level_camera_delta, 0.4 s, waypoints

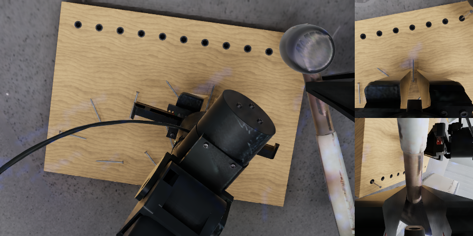R 133 588 -45, -87 49 5, -49 -86 -17, 20. L 12 663 -73, 9 95 29, 95 0 -31, 9. Camera 708, -4 99 -14, 100 5 0

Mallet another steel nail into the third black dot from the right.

R500500500500500500480 L499508501500500500491
